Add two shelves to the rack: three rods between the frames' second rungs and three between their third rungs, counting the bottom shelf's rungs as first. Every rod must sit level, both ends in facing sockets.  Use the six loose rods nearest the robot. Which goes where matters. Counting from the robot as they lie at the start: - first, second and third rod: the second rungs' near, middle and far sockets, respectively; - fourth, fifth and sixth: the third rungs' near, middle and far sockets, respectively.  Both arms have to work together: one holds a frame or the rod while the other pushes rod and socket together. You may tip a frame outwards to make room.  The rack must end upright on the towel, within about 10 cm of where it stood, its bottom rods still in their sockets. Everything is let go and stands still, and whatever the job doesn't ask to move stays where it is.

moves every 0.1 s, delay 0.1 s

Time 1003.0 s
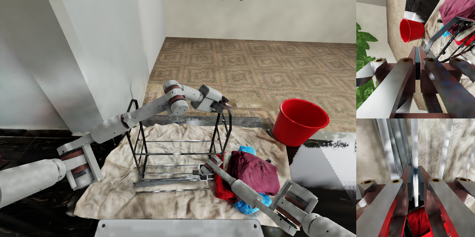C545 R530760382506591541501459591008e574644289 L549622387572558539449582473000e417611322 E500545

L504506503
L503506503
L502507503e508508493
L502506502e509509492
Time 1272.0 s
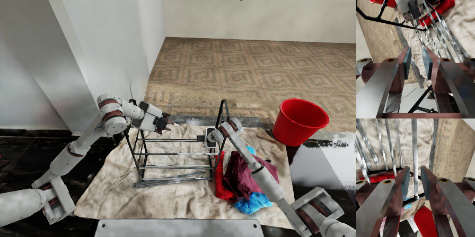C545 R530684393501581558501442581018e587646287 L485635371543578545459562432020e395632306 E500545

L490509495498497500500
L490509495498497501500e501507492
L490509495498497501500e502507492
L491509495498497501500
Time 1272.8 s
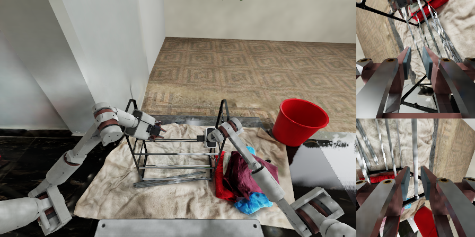C545 R530684393501581558501442581018e587646287 L477642367537582544464557426020e392637301 E500545

R500501500500500500492 L490509495498497501500
R500500500500500500494 L490509495498497501500
L490510495498497501500
L490509495498497501500
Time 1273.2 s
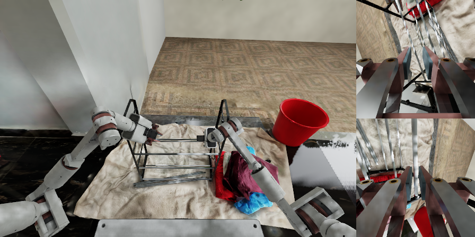C545 R530684393501581558501442581011e587646287 L473646365534583544467554423020e391638298 E500545

L490509495498497501500
L490510495498497501500
L491509496498497501500
R499495499500499500500 L492509496498497501500e501506492
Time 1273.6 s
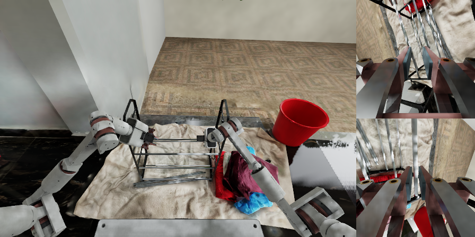C545 R530684393501581558501442581011e587646287 L469650363531585542469551420020e389640295 E500545

R497489498 L492510496498497501500e501506491
R497486498500499501500 L492510496498498500500
R497486497501498501500 L492510496498498501500
R497486497 L491511496498497501500
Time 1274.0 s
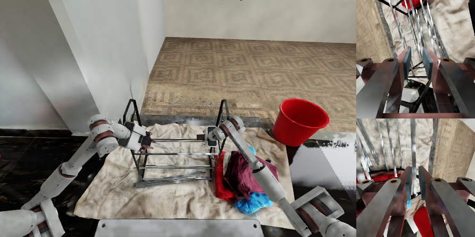C545 R528679391499581558499442581011e587646288 L465654361528587541471548417020e389642292 E500545

R497487497 L492511496498497501500
R497486498500498500500 L492511495498497501500
R497486498 L492510496498497501500
R497486498 L494511497498497501500
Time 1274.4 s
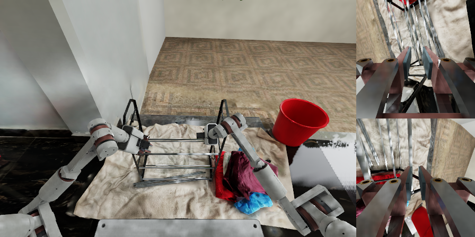C545 R528673390499581558498442581011e587645289 L462658359525588540474546415020e388644290 E500545

R497487498501499501500 L496513498498497501500
R497486498 L497514498
R497486497501498500500 L496513498498498500500
R496486498 L495513497498497501500
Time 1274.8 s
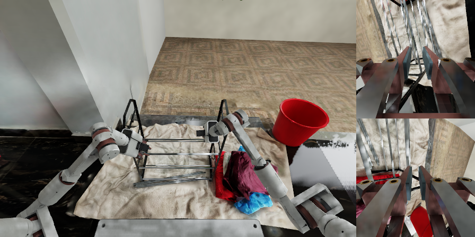C545 R526668389497581559497441581011e586644290 L460663359523589539477544413020e387645287 E500545

R497486497 L496513498498497501500
R497486497500499500500 L497514498498498501500
R497487498500498501500 L497513498499498501500
R495487498501498501490 L497513498499497501500
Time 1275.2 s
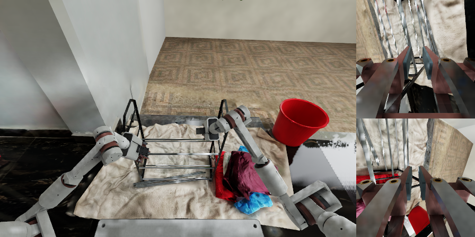C545 R525662387496581559495441581011e585643292 L459668358520590538480541411020e387646285 E500545

R494488498501498500490 L497514498498497501500
R494488498501497500500 L497515498498498501500
R494488499501497501500 L497515498498498500500
R494488499 L497514498498497500500
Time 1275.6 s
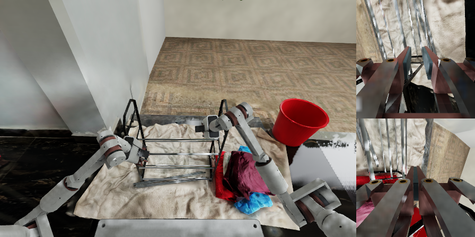C545 R523657387493580560493440580000e585642294 L458674357518592536482539410020e386648282 E500545

R494488498501498500500 L497514498498497501500
R493487498501497500500 L498515498498498501500
R494489498501498501500 L498513498499498501500
R492490499501497501500 L497513498499498501500
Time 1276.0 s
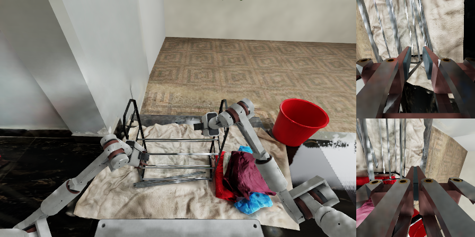C545 R520652386491579561491439578000e584641295 L456680357515593535485537408020e386649280 E500545

R490491499501496501500 L497514498498498501500
R489491500501496501500 L497514499498497501500
R488492500501496500500 L497514499498497501500
R488491500502496500500 L498514498498497501500
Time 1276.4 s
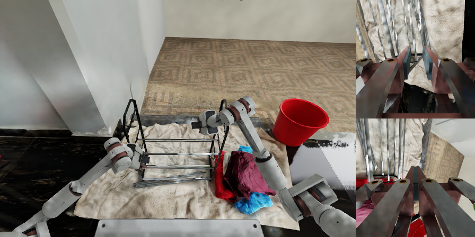C545 R516649386487578561487438577000e583640297 L455686356513594532488534407020e386650278 E500545

R488491499502496501500 L498514498
R489491499501496501500 L498514498498498500500
R490492500501496501500e501496506 L497513498498497501500
R490492500501496501500 L497513499499497501500
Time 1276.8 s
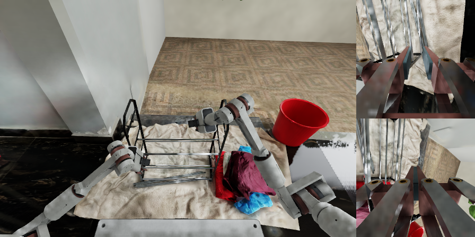C545 R511645385481577561483436575000e582639298 L454691356511595531491532406020e387650277 E500545

R490492500501496500500 L498514498499498501500
R488491500502496501500 L497514498498498501500
R487491500502495501500 L497514498498498500500
R489493499501495501500 L498514498498497500500
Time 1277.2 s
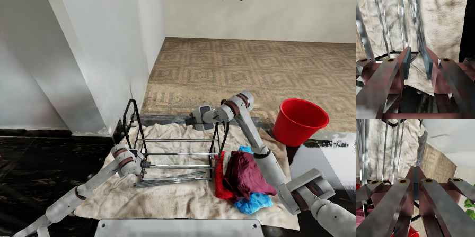C545 R506641385477575562479434572000e581637300 L453697355509595529493530405020e387651275 E500545

R489492499501496501500 L497514498498497501500
R489492500501496500500 L498514498498498501500
R488492500501496500500 L498514498499498501500
R489492500502496501500 L498513499499497501500
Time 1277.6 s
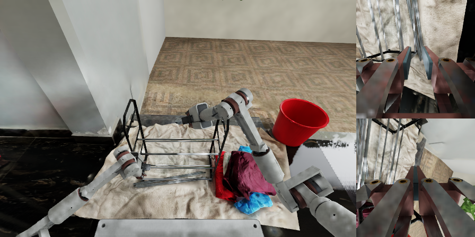C545 R501638385472574561475433570000e580636301 L452703355507596527496528404020e388652274 E500545

R488491499502496501500 L497514498498497501500
R489492499501496501500 L497514498
R488492500501495501500 L497514498498498501500
R488492500501496501500 L497514498498497501500
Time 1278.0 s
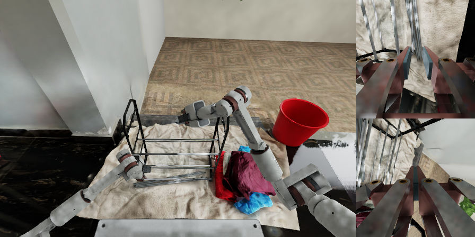C545 R496635384467572561471431566000e579635302 L451709354505597525499525403020e389652272 E500545

R488491499501496501500 L498513499498497501500
R488491499502495501500 L498514498
R489492500502496501500 L498513498499498500500
R489493500501496500500 L497513499498498501500
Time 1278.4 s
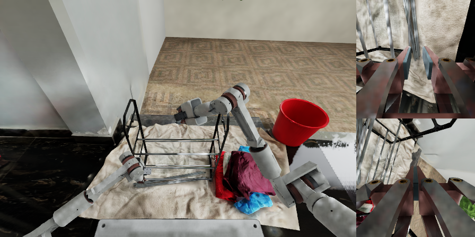C545 R491631384462570561468429563000e577633304 L450715353503597523502523403020e390653272 E500545

R488492500501496500500 L498513500498498501500
R488492500501496501500 L499513500
R488493500501496501500 L498514500499498500500
R488493500502496501500 L498514499
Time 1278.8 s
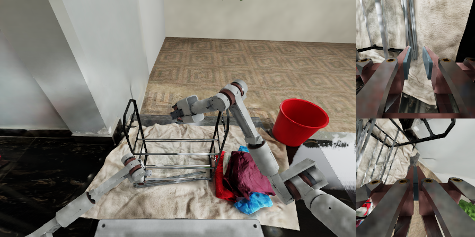C545 R486628384458569559465428560000e576632305 L449720353502598521505521402020e391653271 E500545

R487492499502496501500 L499513500499498501500
R488492499501496501500 L498513500
R490493500501496500500 L499511500499499500500
R489495501501496500500 L499511500
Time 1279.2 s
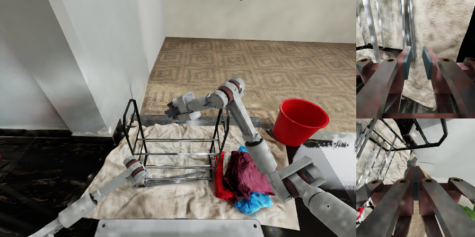C545 R481625384454567558462426556000e574630306 L449725353500598520506520402020e392653271 E500545

R487496500501496501500 L499513501499499501500
R486497500501496501500 L499514502
R486497500501496501500 L500513502500499500500
R486496501501496501500 L499513502
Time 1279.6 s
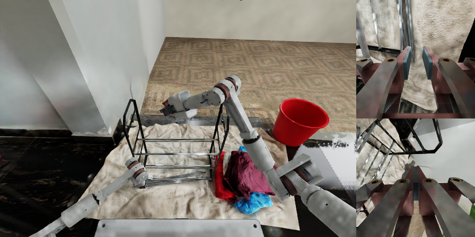C545 R476623384449566556460425552000e572629307 L449731354500598520507520402020e393653271 E500545

R486497501501496500500 L499514502499499500500
R488497500501497500500e492499499 L499513502
R487497500501497501500e492500498 L500512502500499500500
R486497501501496501500 L500513502
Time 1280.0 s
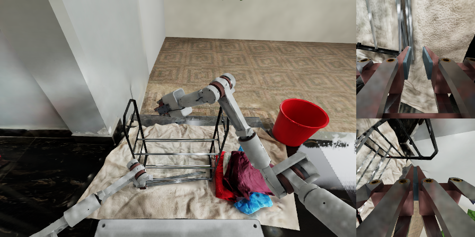C545 R470621385446564555458423549000e570628308 L448737355500598519508519402020e394653272 E500545

R486499501501496501500 L500513502499499501500
R486498501501496501500 L500513502
R486499500501496500500 L500513502
R486499500501497500500 L499514501499499500500
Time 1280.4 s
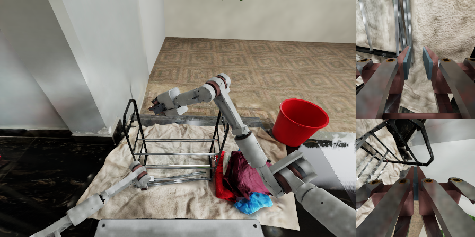C545 R464621385442563552456422545000e568627308 L448743356499598518509518402020e396653273 E500545

R487499500501497501500 L499512502
R487498501501497501500 L500512503
R487499501501497500500 L500513502500499500500
R486498500501496501500 L500513502
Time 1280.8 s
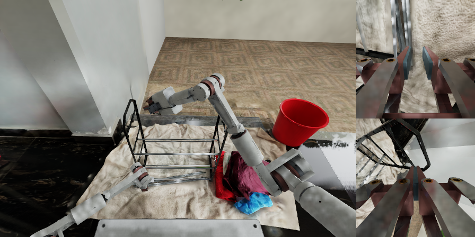C545 R459620385439562550455421542000e566626309 L448748356498598517510517402020e397653274 E500545

R485498500501496501500 L500514502499499501500
R486499501501496500500 L499513502
R487499501501497500500 L500511502e501498506
R489498501501497501500 L499511501
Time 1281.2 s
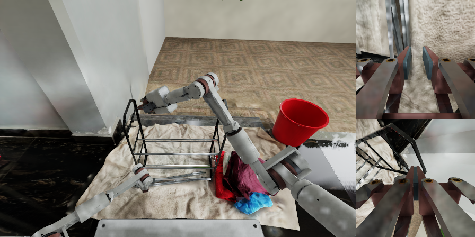C545 R453620386436560548453420538000e564624309 L448753358498599517511517402020e399652276 E500545

R493499500 L499507501
R494499500501499500500 L500502500
R492499500501498500500
R491499500
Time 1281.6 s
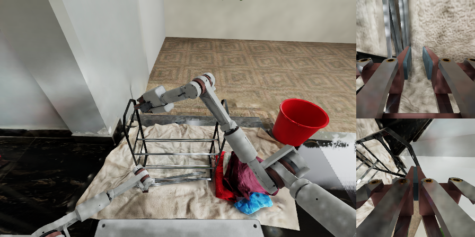C545 R449619386434559547453419535000e562623310 L448755358497599517511517402020e399652276 E500545

R492499501500498501500
R493499500
R494500500501498500500
R494499500
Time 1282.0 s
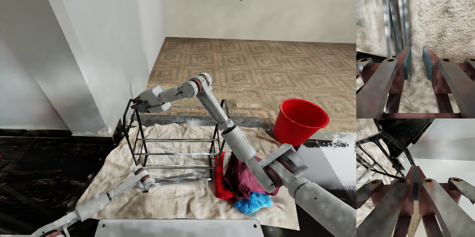C545 R446619386433558545452419533000e561622310 L448755358497599517511517402020e399652276 E500545

R495500500
R496499500500499500500
R496499500
R496499500500499500500
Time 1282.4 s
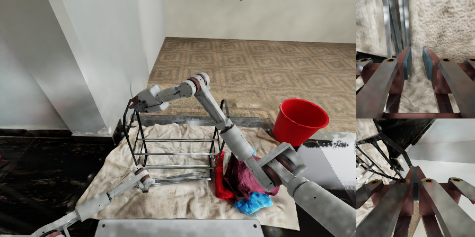C545 R445619386432558545452419533000e560622310 L448755358497599517511517402020e399652276 E500545

R496499500501498500500
R496500501
R496500501
R496500500500499501500
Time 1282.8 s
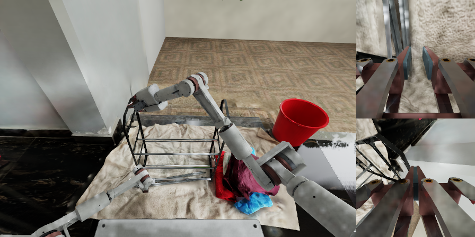C545 R443619386431558544451418531000e559621311 L448755358497599517511517402020e399652276 E500545

R496499500
R497500500
R496500500500499500500
R496500500
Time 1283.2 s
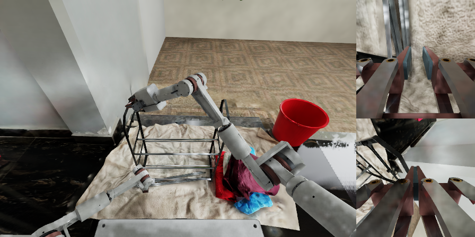C545 R441619386430557543451418530000e559621311 L448755358497599517511517402020e399652276 E500545

hold
hold
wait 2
L500506503500499500500
L500512505
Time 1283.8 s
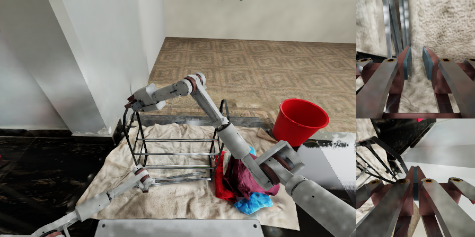C545 R441618386430557543451418530000e558620311 L448756358497599517511517402020e400651277 E500545

L500513505500498500500
L499510504
L499508502
L500508501
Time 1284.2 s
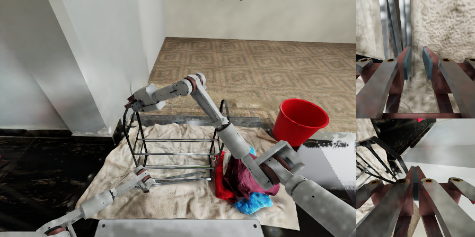C545 R441618386430557543451418530000e558620311 L448761360497599517513517402020e402651279 E500545

L500507499
L500506497499500500500
L501503492497500500500
L502501488496500499500
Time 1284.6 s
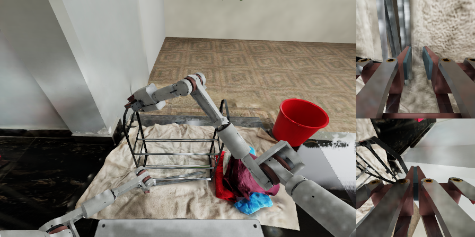C545 R441618386430557543451418530000e558620311 L448762359497599516514516402020e403650280 E500545

L501501491497500499500
L501499491497500500500
L501498490496500500500
L501498492
